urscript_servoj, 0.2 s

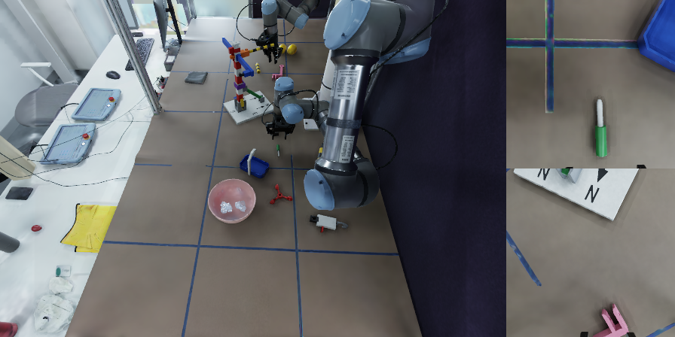R joints 33 -82 127 -98 118 8, 304 -294 155, -12 1 -99, 83 -55 -11, 37. L joints -21 -99 -121 -94 -104 -167, 275 262 85, 0 0 -100, 100 4 0, 57. Camera 360 1117 1016, 3 -58 -82, -100 -4 -2
servoj([0.5735, -1.4244, 2.2139, -1.7076, 2.0612, 0.1420]) # right
rq_move(147) # right
servoj([-0.3709, -1.7234, -2.1157, -1.6392, -1.8219, -2.9214]) # left
rq_move(89) # left

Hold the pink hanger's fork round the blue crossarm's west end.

servoj([0.6167, -1.3457, 2.1321, -1.8776, 2.1643, 0.1579]) # right
rq_move(146) # right
